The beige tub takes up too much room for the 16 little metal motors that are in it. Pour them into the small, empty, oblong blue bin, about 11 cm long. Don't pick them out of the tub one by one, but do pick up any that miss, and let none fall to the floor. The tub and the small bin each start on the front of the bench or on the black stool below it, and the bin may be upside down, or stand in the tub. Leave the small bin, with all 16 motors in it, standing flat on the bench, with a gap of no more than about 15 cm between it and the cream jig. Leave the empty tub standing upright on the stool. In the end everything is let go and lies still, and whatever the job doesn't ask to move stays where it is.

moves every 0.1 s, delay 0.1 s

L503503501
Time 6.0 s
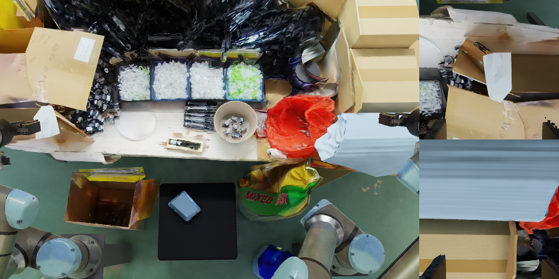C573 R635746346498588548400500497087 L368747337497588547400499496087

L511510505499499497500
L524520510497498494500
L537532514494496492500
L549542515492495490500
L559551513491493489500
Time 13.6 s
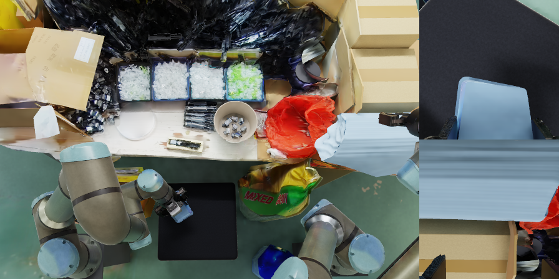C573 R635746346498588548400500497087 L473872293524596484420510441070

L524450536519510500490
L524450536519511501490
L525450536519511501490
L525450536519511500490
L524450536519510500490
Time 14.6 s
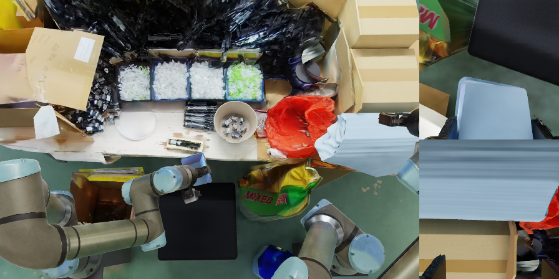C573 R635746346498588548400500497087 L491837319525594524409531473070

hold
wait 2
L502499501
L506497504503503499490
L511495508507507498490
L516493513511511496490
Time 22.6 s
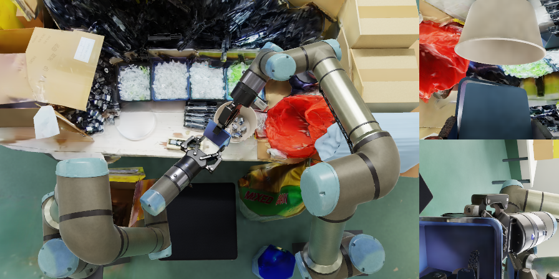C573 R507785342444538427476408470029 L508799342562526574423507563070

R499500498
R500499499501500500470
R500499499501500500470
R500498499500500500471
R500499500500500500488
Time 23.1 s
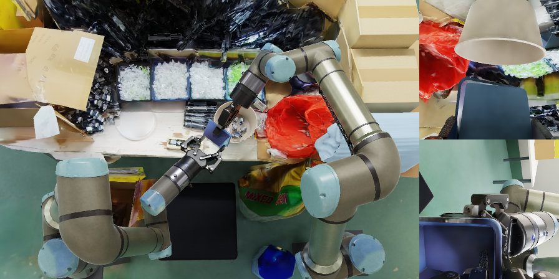C573 R506785342444539427476408470004 L508799342562526574423507563070

hold
hold
hold
hold
L500501500500500500518
L500501500500500500518
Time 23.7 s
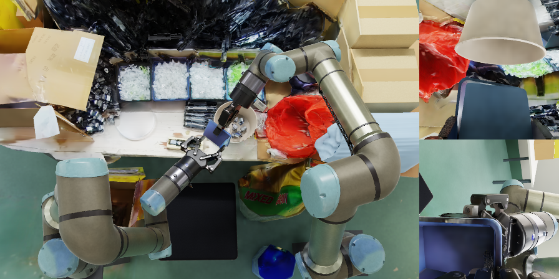C573 R506785342444539427476408470004 L508799342562526574423507563070

L500501500500500500518
L500500500500500500512
L497494496
L493488491
L487476483
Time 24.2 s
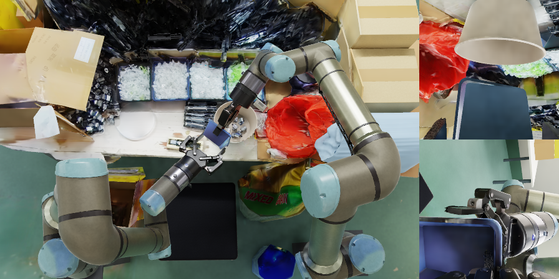C573 R506785342444539427476408470004 L507798341562526574423507563087

L484469479
L485471481
L488478485
L494489492
L498494496
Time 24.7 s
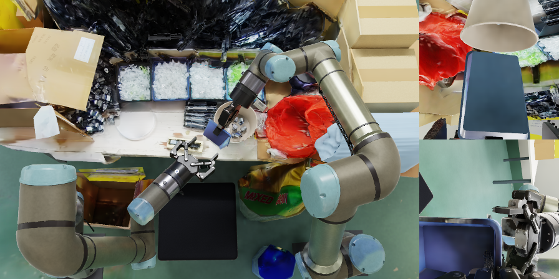C573 R506785342444539427476408470004 L500787334562526574423507563087

hold
hold
L501491505500500498500
L502465518499500494500
L499425538499500488500
L486381553500500482500
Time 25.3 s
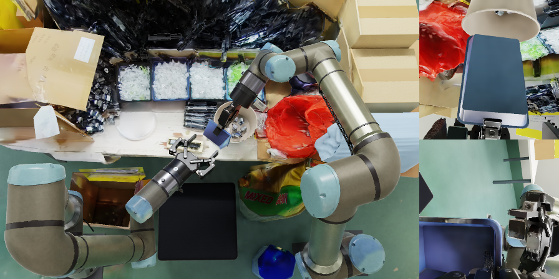C573 R506785342444539427476408470004 L501776339564523573423513563087

L463344559503500479500
L468391537503500486500
L449379528505500487500
L429363517508500487500
L434377514508499488500
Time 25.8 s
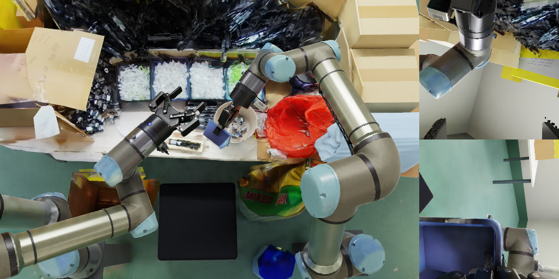C573 R506785342444539427476408470004 L482713359568501574429529564087

L435397498509499491500
L437409489508500493500
L434406486509500493500
L471461491504500497500
L493491498
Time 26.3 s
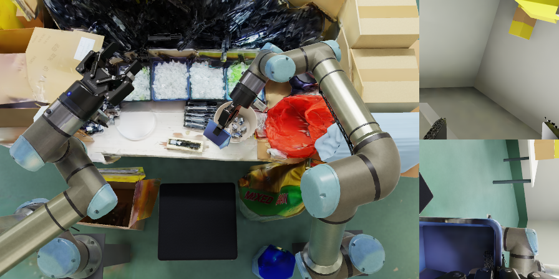C573 R506785342444539427476408470004 L457675356567485573433529568087

hold
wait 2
R500501500501499501496
R498505500504496503496
R495511501509492506496
R491519501514487508496
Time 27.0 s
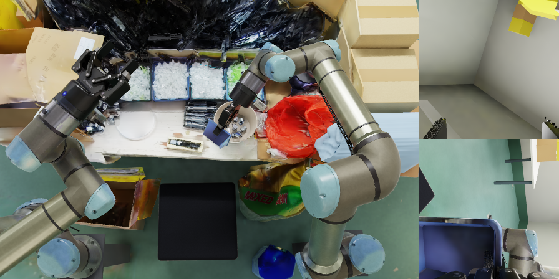C573 R506786342445541427480409464004 L456675356566485573432530567087

R488524502519483511496
R485529504522479513496
R482532506525476515496
R479536508527472517496
R475538510528469518496
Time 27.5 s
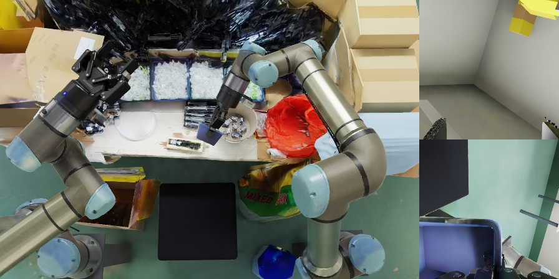C573 R499798344460558429515428432004 L456675356566485573432530567087

R472539513529467519496
R468539515530465519496
R465538516530463518496
R461536517530462517496
R458533518529462516496
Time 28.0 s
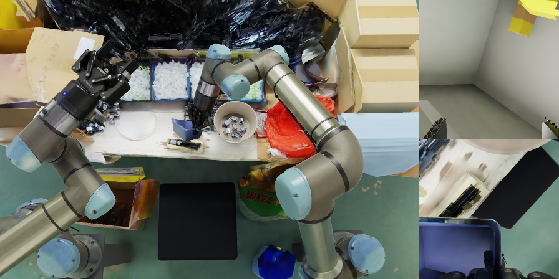C573 R484815352476581446570476433004 L456675356566485573432530567087

R456530518528462516496
R454526517527462514496
R455522515526464512496
R456518513525467510496
R458515511522470508496
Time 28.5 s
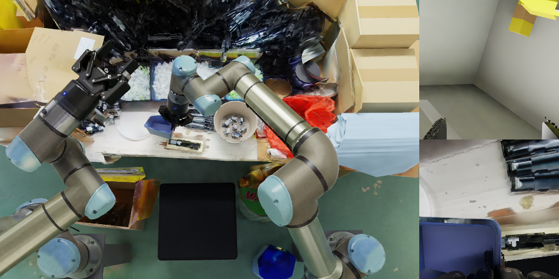C573 R464825361482595474597514483004 L456675356566485573432530567087

R461512509520473507496
R466509507517477505496
R472507504514482504496
R479506503510487502496
R487505501506492502496
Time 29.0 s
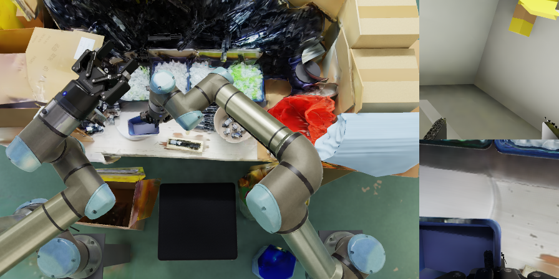C573 R449828364480598493596521521004 L456675356566485573432530567087

R495504500502496501496
R499503499
R500502499
R500502500
R500502500
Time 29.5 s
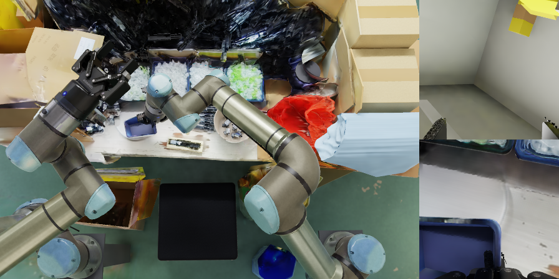C573 R448828364479598494595521525004 L456675356566485573432530567087

R500503500
R500503500
R500502500
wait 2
R500505500
R500511500
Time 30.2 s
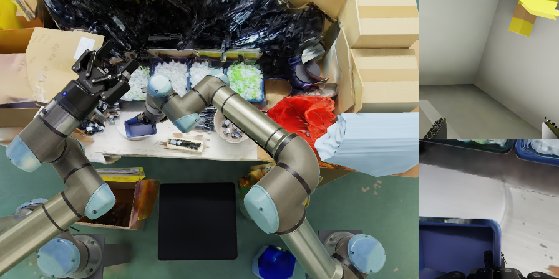C573 R448829364480598494595521525004 L456675356566485573432530567087

R500515500
R501515499
R501515499
R501515500
R500515500
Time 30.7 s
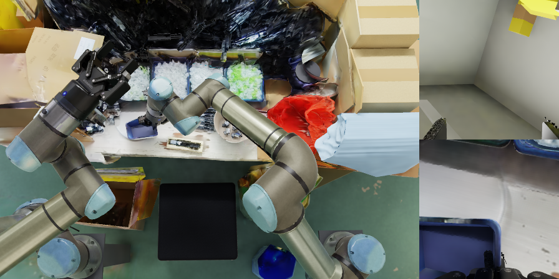C573 R448836364480598494595521525004 L456675356566485573432530567087

R500515500
R500510499
R500505499
R500500500500500499531
R500500500500500500531
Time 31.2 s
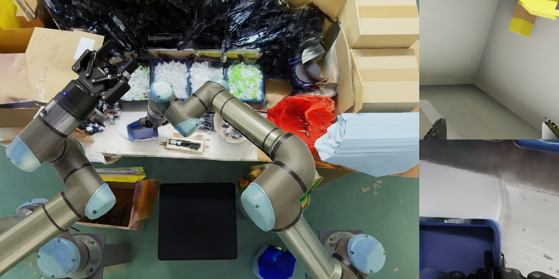C573 R448839364480598494595521525004 L456675356566485573432530567087

R500500500501500500530
R500500499500500500518
R501491501500500500505
R502485501
R505476502
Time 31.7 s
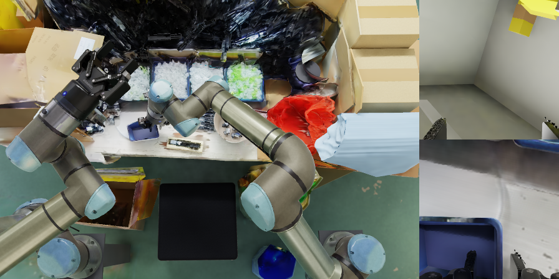C573 R448838364480598494595521525035 L456675356566485573432530567087

R507469502
R506470503
R505477502
R502488502
R501494501
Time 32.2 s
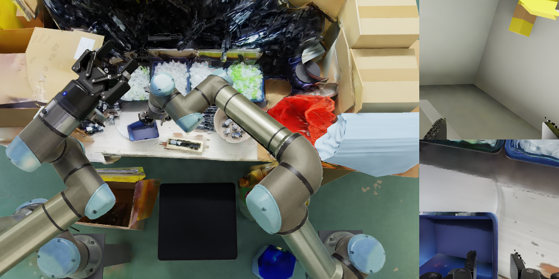C573 R451827365480598494595521525035 L456675356566485573432530567087

R500498501
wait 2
R504500502501502499500
R514501504502507495500
R529502508503514490500
R543503510504520485500
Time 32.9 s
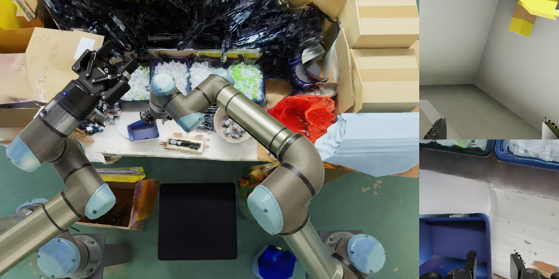C573 R455827366485599497597515517035 L456675356566485573432530567087

R555501513506525482500
R564498515509529481500
R569493515512530480500
R570489514514530481500
R567485514516528482500
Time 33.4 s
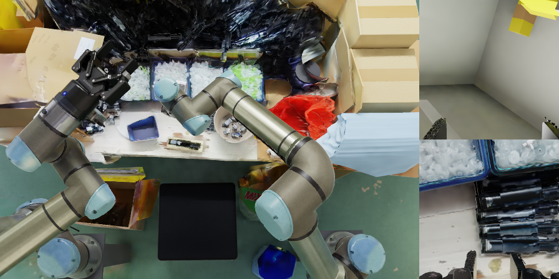C573 R484826371518598511595486474035 L456675356566485573432530567087

R560484512516524485500
R551483510515520487500
R539486507512515490500
R525490505508510494500
R511496502504504498500
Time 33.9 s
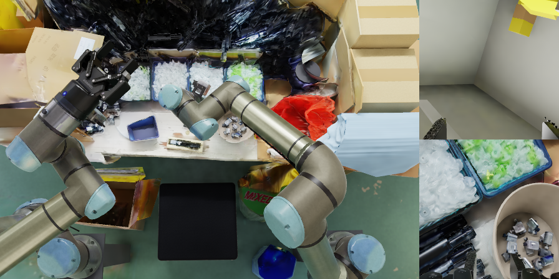C573 R506819375541589521579477443035 L456675356566485573432530567087

R503499501
hold
hold
hold
R502504502
R503509505
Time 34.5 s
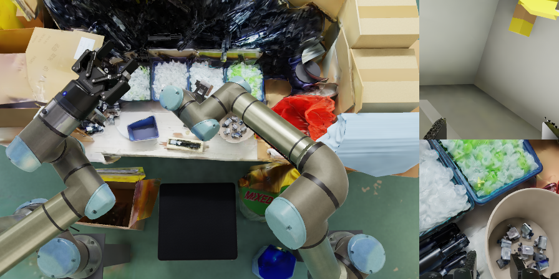C573 R506819375541588522578478442035 L456675356566485573432530567087

R505513506
R505515506
R505515506
R505516506
R506516505
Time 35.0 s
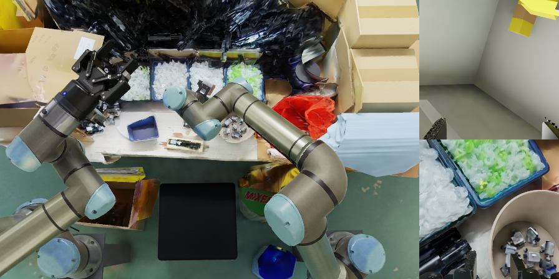C573 R508824378541588522578478442035 L456675356566485573432530567087

R506516504
R506515503
R506515503
R507515503
R507516504
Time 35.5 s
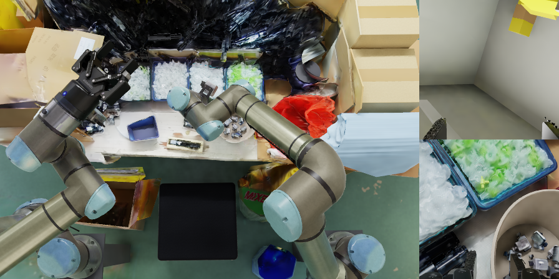C573 R511830380541588522578478442035 L456675356566485573432530567087

R505511502499500499465
R503506501499500499465
R501502499500500499467
R500501500500500500483
R500501500500500500493
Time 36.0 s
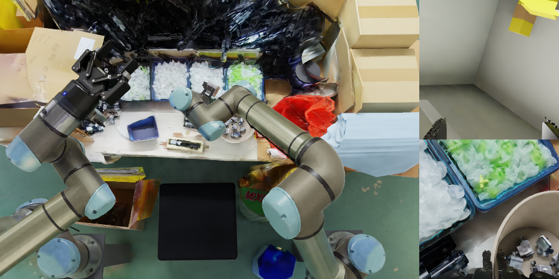C573 R512833380542588522578478442006 L456675356566485573432530567087

R500501499499500500493
R499490499500500500493
R499479500
R487460501501505505493
R476450501501508509493
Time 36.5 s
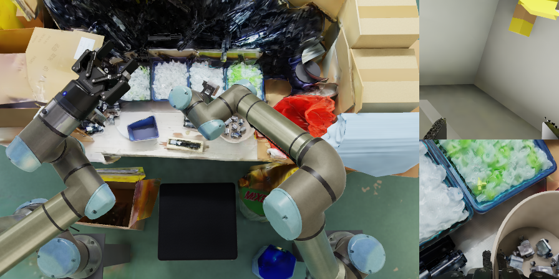C573 R511827380541589521578478441006 L456675356566485573432530567087

R463446501502513513493
R459449501502514514493
R455450501503515515493
R456453500502515515493
R455453500502515515493
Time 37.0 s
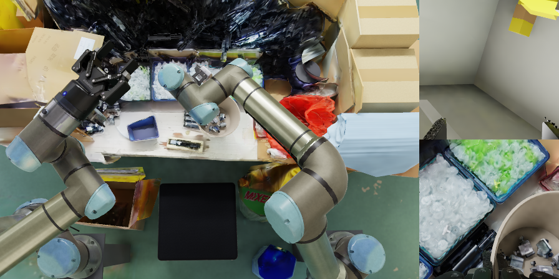C573 R493803381525595517566497425006 L456675356566485573432530567087

R456453501501515515493
R464462501501512512493
R472470501501509510493
R486485500501505505493
R494494499500502502493
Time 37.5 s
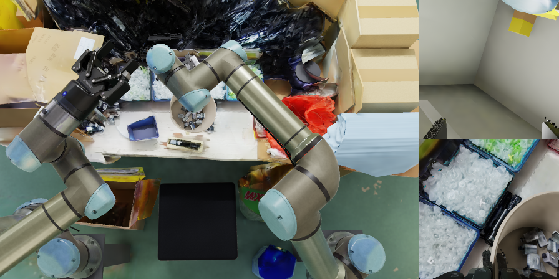C573 R478787383510598517551509414006 L456675356566485573432530567087

R500500499
hold
hold
hold
hold
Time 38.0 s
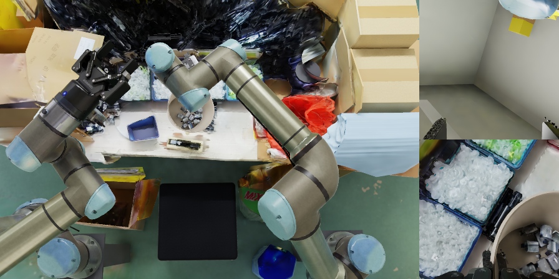C573 R478787382510598516550509414006 L456675356566485573432530567087

hold
R497501501501501501493
R490505502503504504493
R481510505504509508493
R472514506505514512493
R464515508506518515493
R458519507507520518493
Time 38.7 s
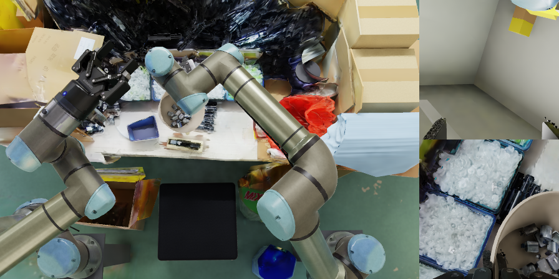C573 R468791385500597523534521409006 L456675356566485573432530567087

R455519507507522520493
R454518505505523523493
R454516502504523524493
R456514499502522525493
R459512497501520524493
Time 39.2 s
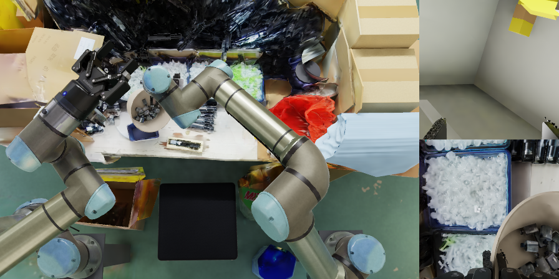C573 R447798388477590536490535407006 L456675356566485573432530567087

R464510496499518523493
R469508494499516521493
R475505494498513518493
R482504494499509514493
R490503496499505508493
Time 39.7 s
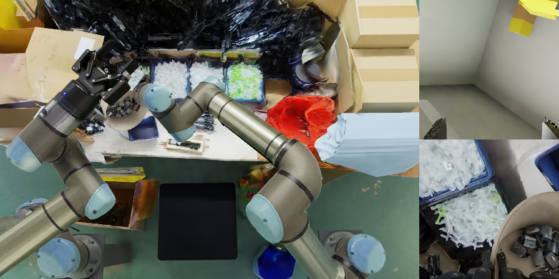C573 R433801386459580544458526413006 L456675356566485573432530567087

R496502497499502504493
hold
hold
hold
hold
